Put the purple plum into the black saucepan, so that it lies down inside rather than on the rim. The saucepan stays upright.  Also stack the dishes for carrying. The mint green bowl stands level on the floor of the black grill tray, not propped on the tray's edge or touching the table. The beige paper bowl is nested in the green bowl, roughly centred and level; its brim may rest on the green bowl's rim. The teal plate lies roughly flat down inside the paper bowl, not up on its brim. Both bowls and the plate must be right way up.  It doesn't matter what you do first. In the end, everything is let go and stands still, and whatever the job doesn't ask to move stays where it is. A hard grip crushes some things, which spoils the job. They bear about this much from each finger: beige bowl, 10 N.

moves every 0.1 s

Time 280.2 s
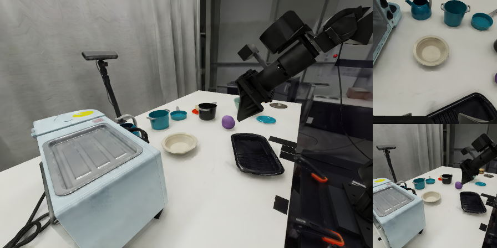C528 R546547349439570537550498586074

R503505513501503501500
R506509527502506502500
R510517536502508501500
R514528536500508498500
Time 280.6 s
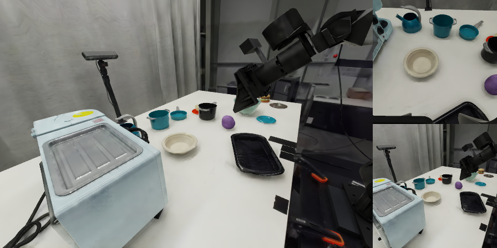C528 R546544359437562547557497582074

R514537534498507496500
R510537521496504495500
R510540522495504495500
R509539526496504497500
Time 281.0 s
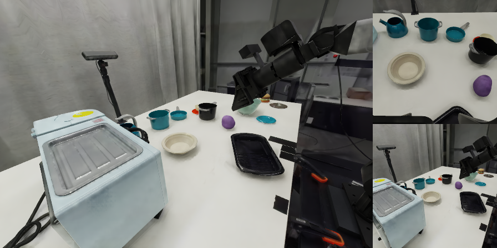C528 R548547369439558554564496577074

R512541534497506497500
R511541523495504495500
R510542522494505496500
R510540527496505497500
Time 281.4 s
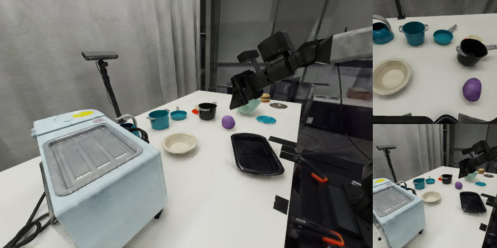C528 R549550381442555560570495571074

R513542533496507498500
R512543522494505496500
R511544522494505496500
R510542526495506498500
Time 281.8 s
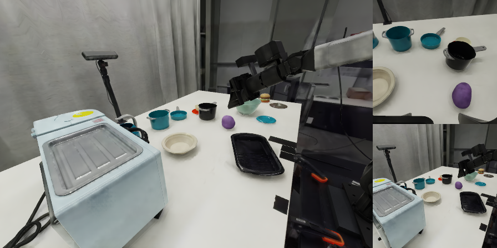C528 R551554390445553565575495566074

R513544532495508498500
R512542522493506498500
R511540523494507498500
R510534525496507500500
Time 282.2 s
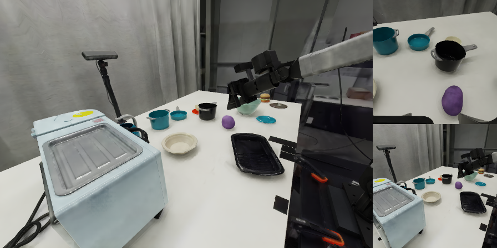C528 R554560402450551570580495560074

R511534527496508500500
R510531524496507500500
R507524517496505500500
R505519515497505500500
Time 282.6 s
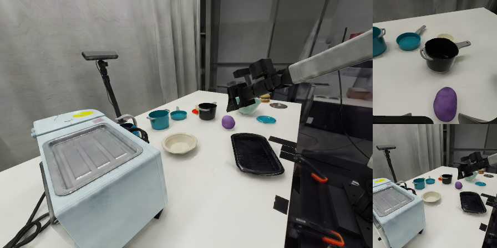C528 R556566409453551572583497556074

R505516515498505500500
R505517514497505500500
R507519513497505499500
R507519512497505499500
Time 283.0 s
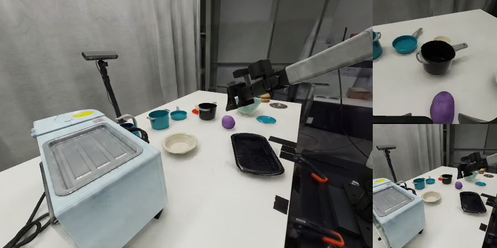C528 R556566412454549574584497554074

R506519512497505499500
R506519512497505500500
R506519511497504500500
R506518508496504499500
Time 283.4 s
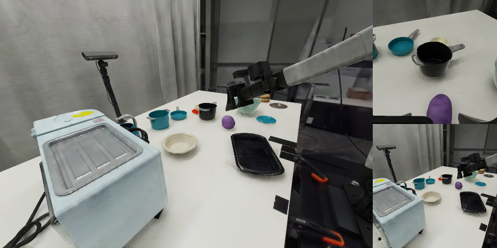C528 R556567415455548575585498552074

R505517505496503499500
R504515504497503499500
R504516503496503499500
R504517503496503499500
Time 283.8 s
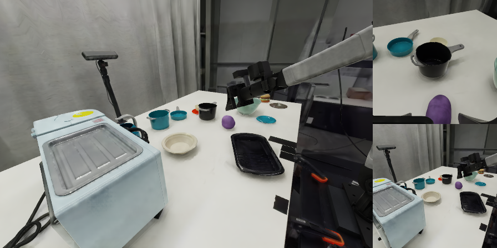C528 R556567416455548575585498552074

R504517503496503499500
R504515502497502498500
R503509501
R502504500
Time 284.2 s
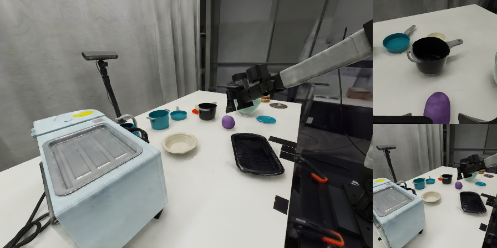C528 R557571416458551575586498550074

R501502500
hold
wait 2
R499509504
R497517509
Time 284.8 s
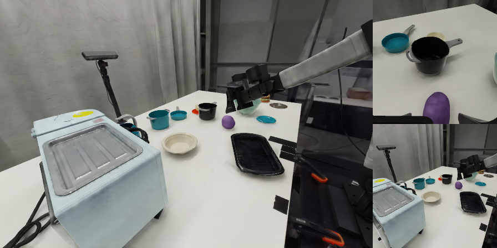C528 R557572417458551575587498550074

R496524513
R495525513
R496514509
R495508508
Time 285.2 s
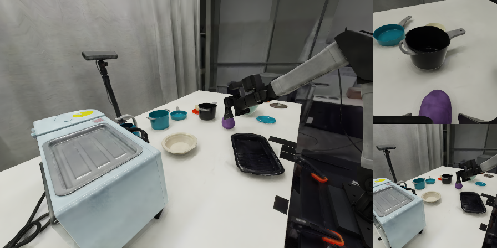C528 R556582420459553574587498550074

R494504509
R494506510
R495506506
R496505505
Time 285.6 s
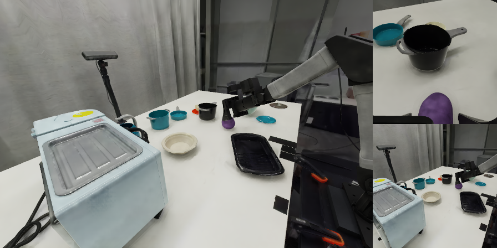C528 R555584422459553574587498550074

R495502506
R495502506
R496502505
R496503504
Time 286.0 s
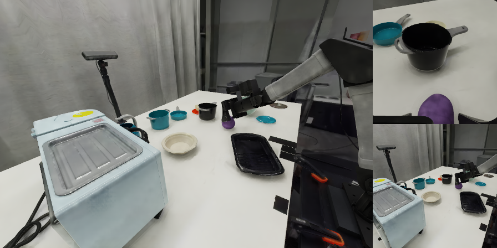C528 R554587423459552574587498550074

R496503505
R496502505
R496500504
R497498503
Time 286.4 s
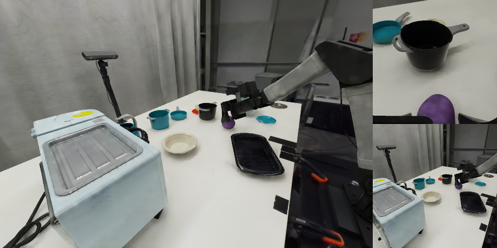C528 R554588424459553574587498550074

R497496503
R497496502
R497496502
R497496502
R497497501
R498498500
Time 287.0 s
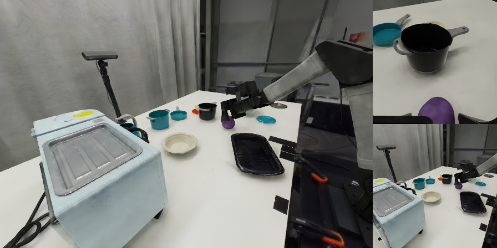C528 R554588425458551575587498549074

hold
hold
R499500500500499501464
R499500500500499500464
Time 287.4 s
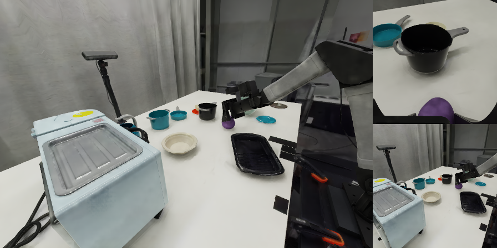C528 R554587425458551575587498549052

R499500499500500500478
R500501499500500500494
R500501499500500500494
R500501499500500500494
R500489499500500500504
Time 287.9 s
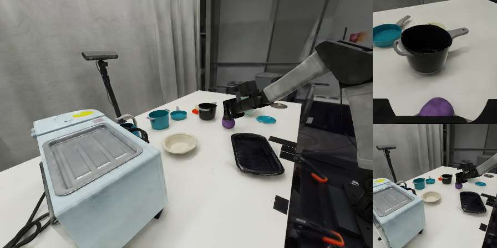C528 R554587425458551575587498549044

R500477499
R500457500
R499437501
R493419510507500504500
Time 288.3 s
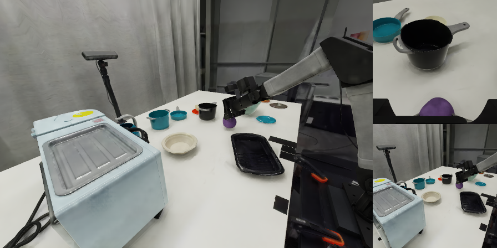C528 R554583424460558571587498550044

R492426512509500505500
R489426516510500505500
R486448519508500504500
R480460528509500505500
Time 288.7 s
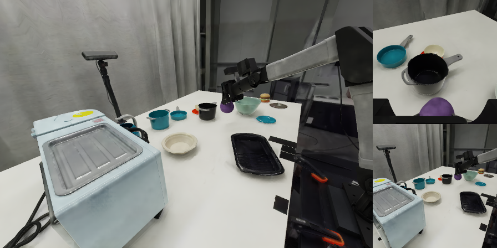C528 R550563432458548577587498549044

R478477530507500504500
R476501529503499502500
R473510529502499502500
R472508528503499502500
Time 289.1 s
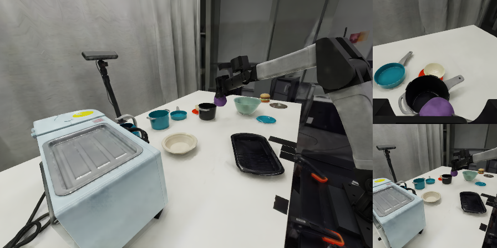C528 R544561442456542579587498550044

R473502527504499503500
R475497524505499503500
R479496521505499503500
R481498516504500503500
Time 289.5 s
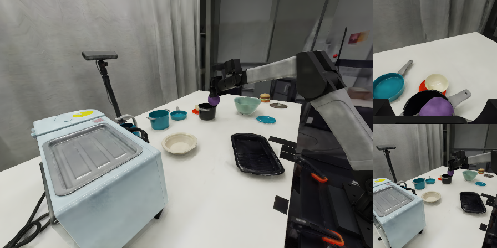C528 R537562453454537581586497550044

R485500510
R486500507
R488499507501500501500
R489499506
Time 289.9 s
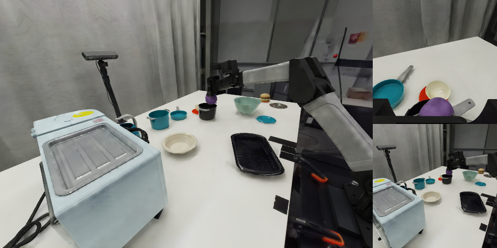C528 R534562457453533582586497551044

R490502505500500501500
R490504504
R490505504500500501500
R489505504
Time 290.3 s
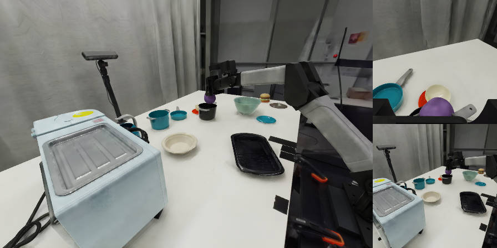C528 R532562459453532582586497551044

R491504501
R492503498
R493503497
R494502497
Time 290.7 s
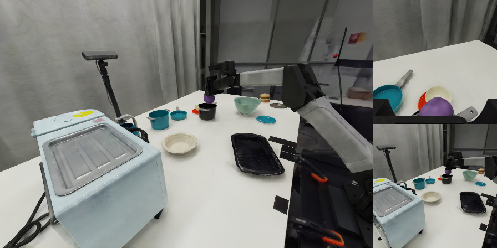C528 R531562460452531582586497551044

R494503496
R494504496
R495504497
R497503499
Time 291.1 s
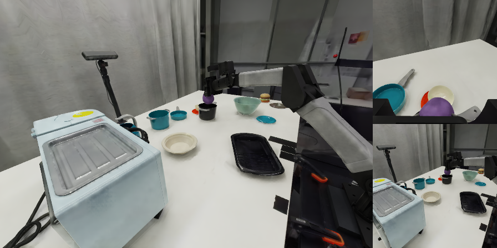C528 R530562459452532582586497552044

hold
hold
R502499501
R501498501
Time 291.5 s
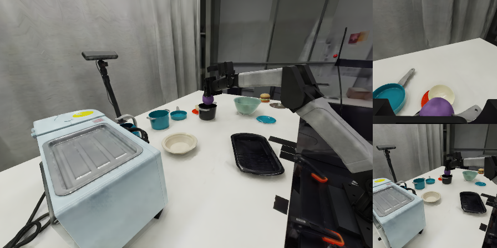C528 R530563459452532582586498551044

hold
hold
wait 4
R501510500499500499500
R500519501497500498500
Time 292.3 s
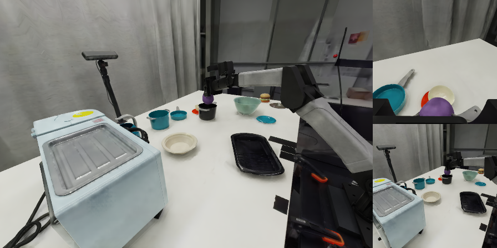C528 R530563459452532582586498551044

R500529501496500498500
R500533501495500497500
R501525500496500498500
R501519500497500498500
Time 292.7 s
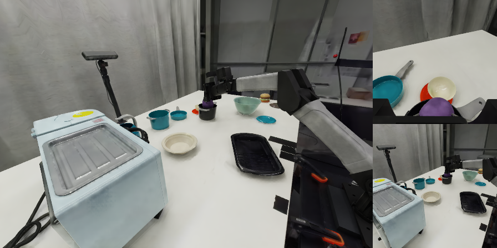C528 R529571459453537580586498551044

R501515500
R501515500498500499500
R501513500
R501514500
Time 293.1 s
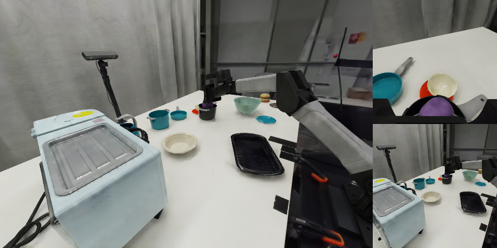C528 R529574459454539580586498551044

R501514500498500499500
R501513500
R501514500498500499500
R501514500
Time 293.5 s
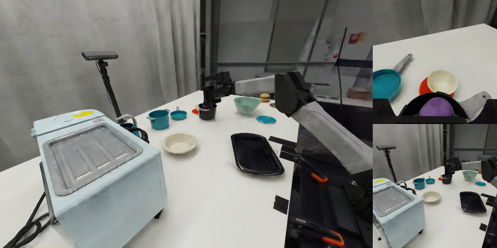C528 R529577459454540579586498551044

R501511500498500499500
R501508500
R501505500
hold
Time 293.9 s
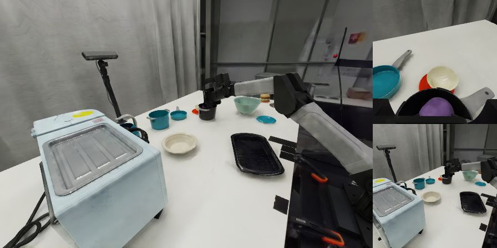C528 R530580459454542578586498551044

hold
hold
R501499500500500500520
R501499500500500500520
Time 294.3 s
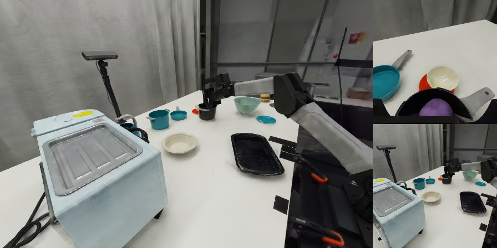C528 R530580459454542578586498551059

R501499500500500500512
hold
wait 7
R500486498502500501500
R501473497504500502500
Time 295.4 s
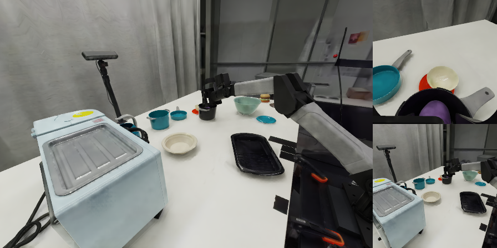C528 R530580459454542578586498551064

R511456494506499501500
R521440491508498500500
R531440490508495497500
R542448493507494493500
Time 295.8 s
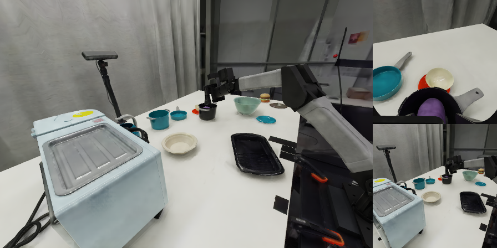C528 R535571456454541579585495552064

R548465494504493490500
R534483494502494491500
R530494491500492490500
R532498488499491489500
